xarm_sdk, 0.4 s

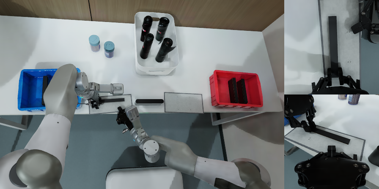R 492 179 13, 75 47 -46, 52 -85 -1, 0. L 531 277 14, 3 -26 -97, -99 -11 0, 15. Camera 298 210 875, 29 -15 -94, -2 -99 15
right.set_servo_cartesian([491.7, 178.7, 12.6, -179.3, -62.5, 30.9])
right.set_gripper_position(0)
left.set_servo_cartesian([530.8, 277.5, 14.1, 179.8, -15.2, -83.5])
left.set_gripper_position(180)

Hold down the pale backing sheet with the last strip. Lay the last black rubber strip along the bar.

right.set_servo_cartesian([490.8, 177.5, 9.8, -179.4, -62.0, 31.0])
left.set_servo_cartesian([532.0, 272.2, 31.1, 179.6, -15.2, -83.7])
left.set_gripper_position(127)
